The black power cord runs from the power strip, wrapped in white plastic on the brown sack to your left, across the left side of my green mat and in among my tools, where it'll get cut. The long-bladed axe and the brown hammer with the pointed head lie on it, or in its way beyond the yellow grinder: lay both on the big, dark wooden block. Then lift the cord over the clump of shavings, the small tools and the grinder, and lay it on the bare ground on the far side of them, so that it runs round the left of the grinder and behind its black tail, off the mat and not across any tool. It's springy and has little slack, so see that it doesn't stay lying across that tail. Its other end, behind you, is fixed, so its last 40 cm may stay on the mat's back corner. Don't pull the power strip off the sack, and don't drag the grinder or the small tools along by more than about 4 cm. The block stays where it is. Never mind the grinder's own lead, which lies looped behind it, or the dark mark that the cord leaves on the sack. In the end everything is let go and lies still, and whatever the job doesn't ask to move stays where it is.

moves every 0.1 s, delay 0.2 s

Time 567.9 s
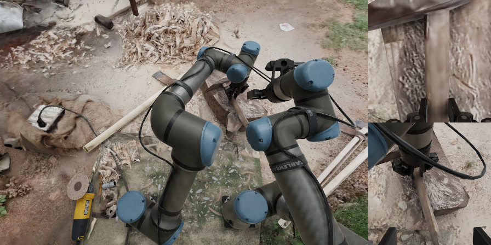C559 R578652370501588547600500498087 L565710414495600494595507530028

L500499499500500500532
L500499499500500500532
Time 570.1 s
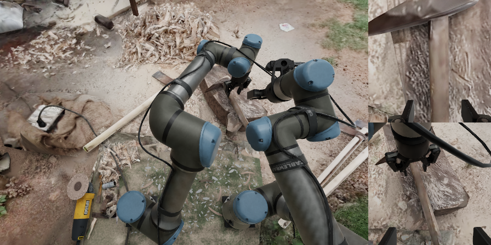C559 R578652370501588547600500498087 L563700414495600495596506527060

L422492518503520498508
L423494518503520498500
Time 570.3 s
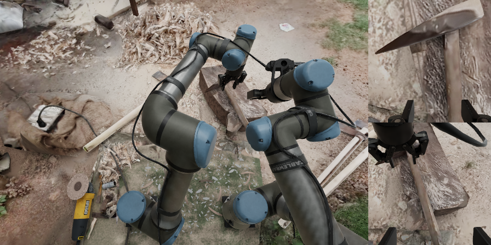C559 R578652370501588547600500498087 L553692417496600496598505519062

L423498517503520498507
L423499517502520498500
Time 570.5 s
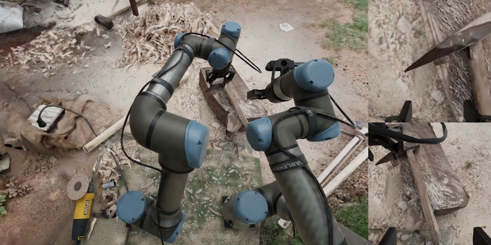C559 R578652370501588547600500498087 L535691421497600499600503503067

L423501517502520497507
L423503517501519497500
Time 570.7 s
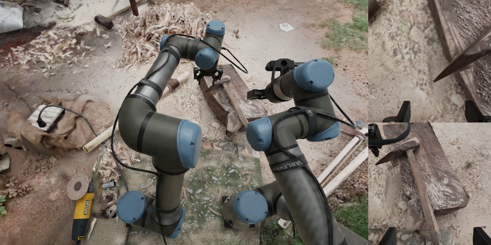C559 R578652370501588547600500498087 L525690424498600501600502494070

L423505516501519496500
L424506516501519496500
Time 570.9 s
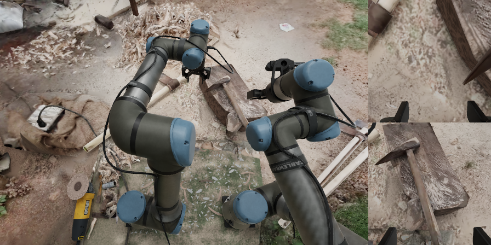C559 R578652370501588547600500498087 L511691427500600502598500481073

L424508515501520496500
L424510515500520496500
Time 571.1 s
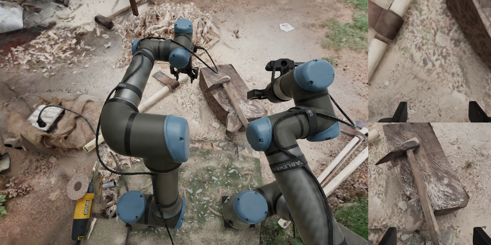C559 R578652370501588547600500498087 L497692430503600502595498470075

L423512514499520495500
L423514515499520495500
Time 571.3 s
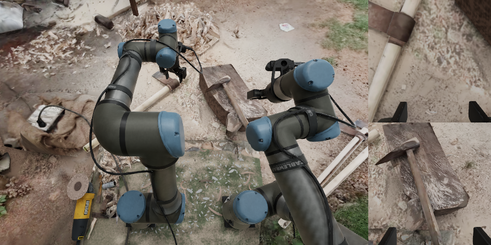C559 R578652370501588547600500498087 L479694433506600502589495455075

L425515514499519495500
L427514514500519496500
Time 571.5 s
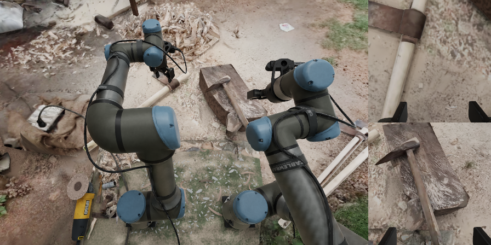C559 R578652370501588547600500498087 L465696436510600500582492444075

L442511511500515496500
L456508509500512497500
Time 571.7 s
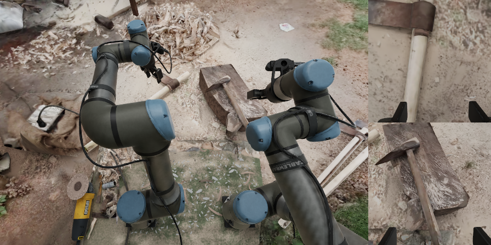C559 R578652370501588547600500498087 L452698438512599499575490435075

L479504504499505498500
L491502502
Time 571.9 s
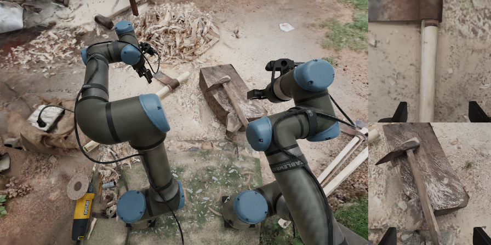C559 R578652370501588547600500498087 L443700440514599498569488429075

hold
hold
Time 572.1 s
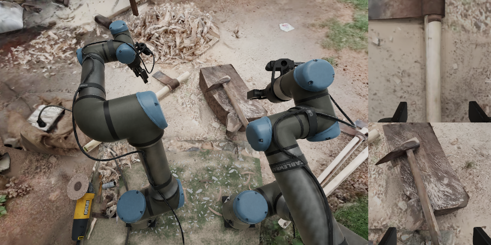C559 R578652370501588547600500498087 L441700440515599497568488428075

hold
hold
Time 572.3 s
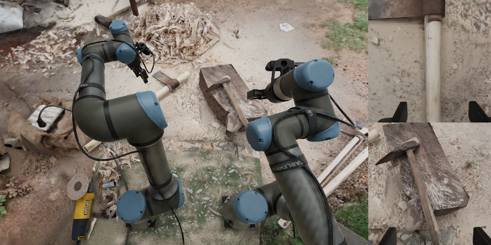C559 R578652370501588547600500498087 L441700441515599497568488428075

L500514498
L501528496
L502549493
L502559492
